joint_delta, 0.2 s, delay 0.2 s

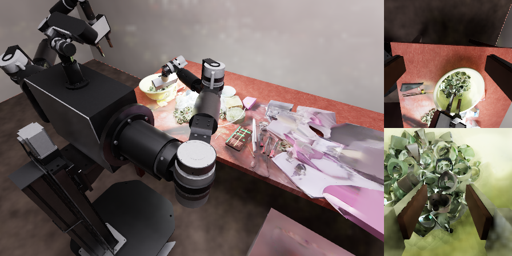R joints -8 115 -1 -41 69 48 8, 578 190 80, 42 49 -76, 86 -48 16, 37. L joints -15 48 -23 -99 84 -117 21, 426 455 314, 21 3 -98, 96 19 21, 74. Camera -273 -624 872, 58 41 -70, 58 -82 0

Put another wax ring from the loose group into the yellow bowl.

R564469517426528573563498 L500500500500500500500499
